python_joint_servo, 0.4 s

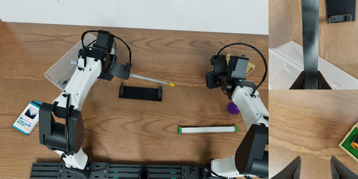R joints -7 92 59 -20 -9 -20, 411 -280 141, 62 8 -78, 22 -97 7, 35. L joints -13 102 85 -54 1 90, 399 164 173, 34 -8 -94, -92 19 -35, 14. Camera -23 57 933, 41 0 -91, 4 -100 2
right.servo_j([-0.129, 1.612, 1.035, -0.356, -0.164, -0.341])
right.gripper.move(0.035)
left.servo_j([-0.220, 1.780, 1.491, -0.935, 0.018, 1.576])
left.gripper.move(0.014)

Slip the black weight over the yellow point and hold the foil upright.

right.servo_j([-0.195, 1.788, 1.177, -0.354, 0.021, -0.036])
right.gripper.move(0.036)
left.servo_j([-0.220, 1.783, 1.491, -0.935, 0.018, 1.576])
left.gripper.move(0.000)
